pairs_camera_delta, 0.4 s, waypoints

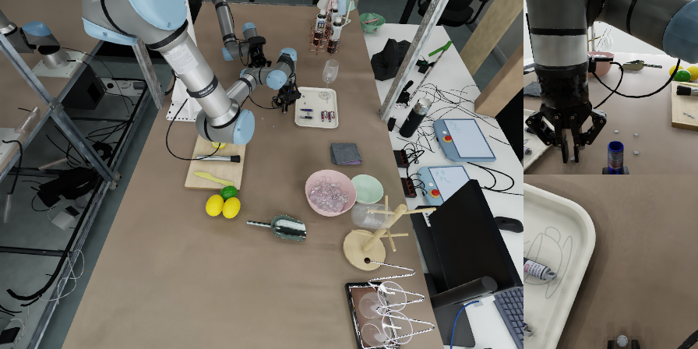R 120 -345 1442, 0 57 82, -96 22 -15, 18. L 8 -507 1426, 25 94 -23, -96 22 -15, 13. Camera 1011, 0 -57 -82

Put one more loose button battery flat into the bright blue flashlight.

R: position x=+0 y=+3 z=+4 rotation rx=+0.1 ry=-0.2 rz=-0.3 grip=-1 | L: position x=+0 y=+0 z=+0 rotation rx=+0.0 ry=+0.0 rz=+0.1 grip=-12
